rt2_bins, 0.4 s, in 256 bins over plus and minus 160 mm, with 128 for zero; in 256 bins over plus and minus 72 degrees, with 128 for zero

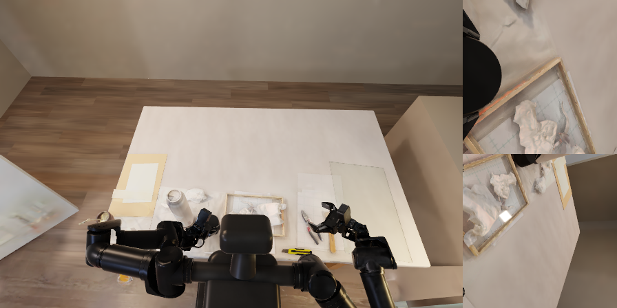R 285 -307 217, 56 71 -42, 78 -62 -1, 107. L 278 151 44, 60 -38 -70, -54 -84 0, 77. Camera -113 18 1270, 55 4 -83, 5 -100 -1

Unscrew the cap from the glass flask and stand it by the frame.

0 128 127 127 128 128 128 0 128 128 116 128 128 128 124
